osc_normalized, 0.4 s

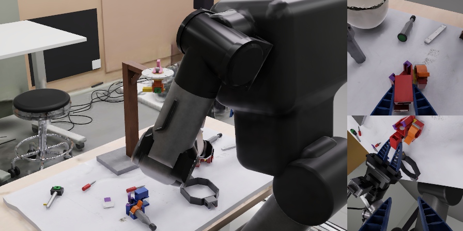R 282 -252 158, -8 84 -53, -59 -47 -66, 38. L 345 -138 52, 42 -74 -53, -87 -49 -1, 22. Camera -554 884 768, 65 -65 -40, -71 -70 0

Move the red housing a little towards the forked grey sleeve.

[0.000, 0.000, 0.000, 0.000, 0.000, 0.000, 0.24, -0.007, 0.003, -0.043, 0.000, 0.000, 0.000, 1.00]
